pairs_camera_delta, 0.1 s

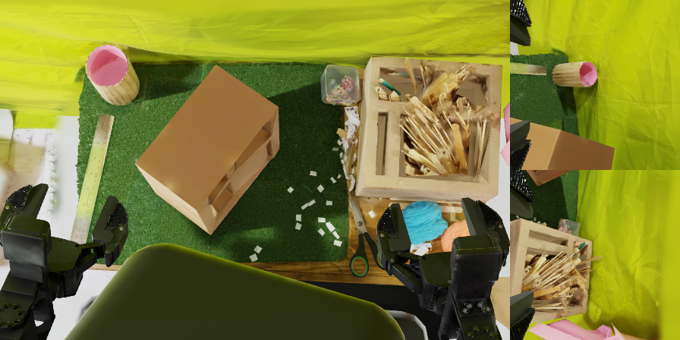R 229 35 1051, -6 -72 69, 100 -8 1, 82. L -233 22 1064, 15 -69 70, 98 18 -3, 82. Camera 1257, 0 -16 -99

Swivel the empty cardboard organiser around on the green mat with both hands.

R: position x=-6 y=-5 z=+1 rotation rx=+0.7 ry=+0.7 rz=-2.4 grip=-8 | L: position x=+2 y=+2 z=+1 rotation rx=-0.4 ry=-0.9 rz=+0.6 grip=-9
